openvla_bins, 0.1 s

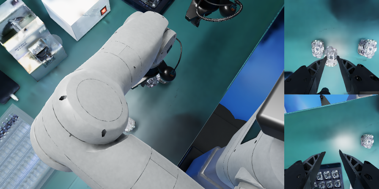R 171 -218 935, 0 27 96, -71 68 -19, 48. L 15 -50 931, 0 28 96, -58 78 -23, 36. Camera 947, 0 -28 -96

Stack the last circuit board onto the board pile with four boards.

128 128 128 128 128 128 147 135 123 129 128 128 128 77
